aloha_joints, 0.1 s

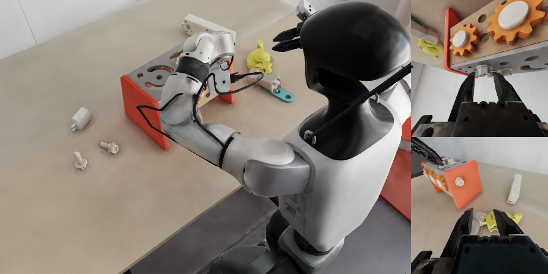R joints -55 -76 62 32 80 -3 52, 375 -209 129, 56 72 -40, 76 -64 -8, 38. L joints -91 36 -52 12 53 -52 -67, 389 19 172, 64 -18 -74, 30 95 2, 32. Camera -220 415 780, 52 -35 -78, -55 -83 0
[-1.581, 0.634, -0.906, 0.208, 0.921, -0.908, -1.162, 0.40, -0.965, -1.321, 1.079, 0.552, 1.401, -0.055, 0.911, 0.47]

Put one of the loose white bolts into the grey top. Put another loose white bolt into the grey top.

[-1.655, 0.741, -0.878, 0.209, 0.728, -0.972, -1.266, 0.41, -0.965, -1.321, 1.079, 0.552, 1.401, -0.055, 0.911, 0.48]
